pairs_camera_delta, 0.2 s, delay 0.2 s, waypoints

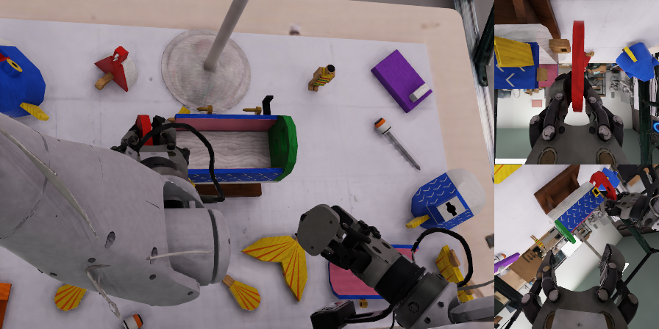R 93 65 751, -71 -60 38, -49 3 -87, 90. L -136 -39 763, -25 -48 84, -96 1 -28, 13. Camera 852, 27 -27 -92

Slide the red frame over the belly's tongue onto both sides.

R: position x=+1 y=+0 z=-1 rotation rx=+0.1 ry=+0.0 rz=-0.1 grip=+1 | L: position x=+1 y=-3 z=+0 rotation rx=+0.1 ry=+0.1 rz=+0.1 grip=-13
